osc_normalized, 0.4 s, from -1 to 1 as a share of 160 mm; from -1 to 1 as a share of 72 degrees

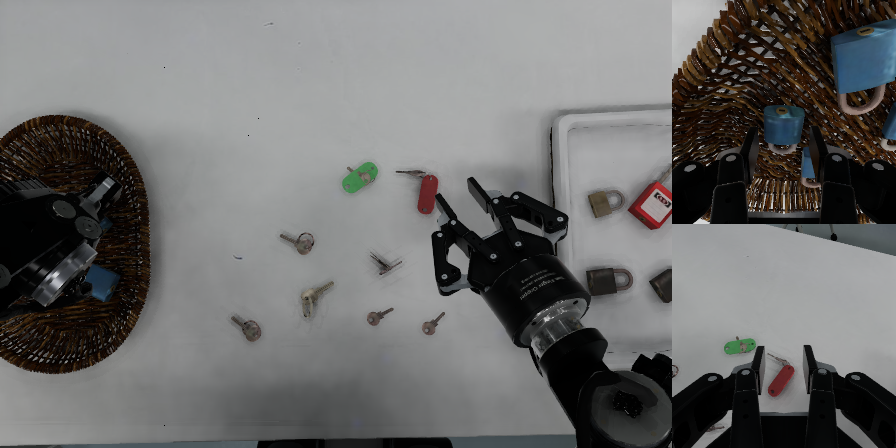R 406 -110 125, 75 37 -55, 44 -90 0, 35. L 391 319 38, 18 23 -96, -77 64 1, 42. Camera 311 5 703, 12 2 -99, 1 -100 -2

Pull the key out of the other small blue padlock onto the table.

[0.000, 0.000, 0.000, 0.000, 0.000, 0.000, 0.18, -0.001, -0.014, 0.123, -0.002, 0.000, 0.002, 0.02]
